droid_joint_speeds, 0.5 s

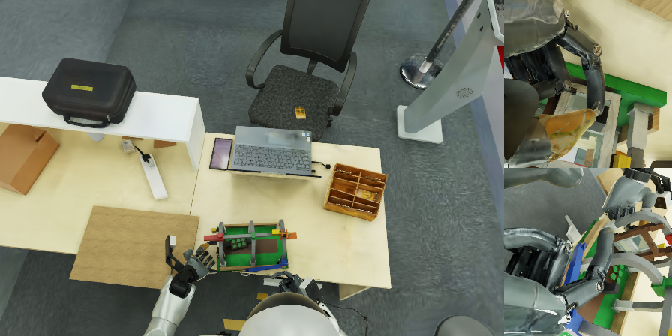R joints 1 -17 42 -100 -14 -7 -8, 239 -32 177, 2 99 11, 99 0 -13, 39, tips 26 106 128, 18 150 137, 2 107 74, -19 110 78, -39 109 74. L joints -8 6 -13 -85 69 29 23, 399 214 62, 77 -61 16, -9 15 98, 0, tips 56 -123 106, 54 -131 125, 28 -105 68, 7 -114 72, -12 -119 68. Camera 74 43 1320, 46 1 -89, 5 -100 1

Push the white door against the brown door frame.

[0.00, 0.00, 0.00, 0.00, 0.00, 0.00, 0.00, 0.56, 0.000, 0.000, 0.000, 0.000, 0.000, 0.000, 0.000, 0.000, 0.000, 0.000, 0.000, 0.000, 0.000, 0.000, 0.000, -0.04, -0.02, -0.02, 0.04, -0.01, 0.00, 0.00, 1.00, 0.000, 0.000, 0.000, 0.000, 0.000, 0.000, 0.000, 0.000, 0.000, 0.000, 0.000, 0.000, 0.000, 0.000, 0.000]
